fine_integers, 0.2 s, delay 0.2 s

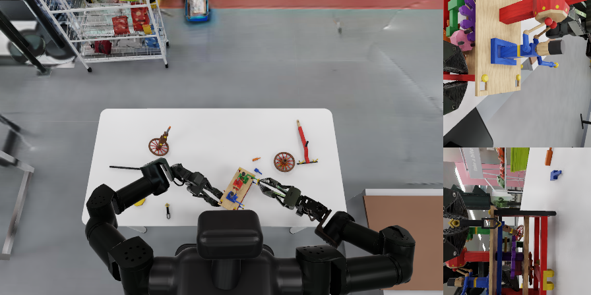R 354 -147 145, 50 85 -17, -87 50 -3, 8. L 284 17 62, -43 -75 -50, -87 49 0, 8. Camera 29 1 1346, 37 1 -93, 1 -100 -1
35410,-14698,14509,-9211,15499,7359,804,28430,1714,6240,10850,-18620,6247,814

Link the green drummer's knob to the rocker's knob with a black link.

35643,-14322,14647,-9201,15474,7347,0,28431,1715,6240,10861,-18619,6265,0
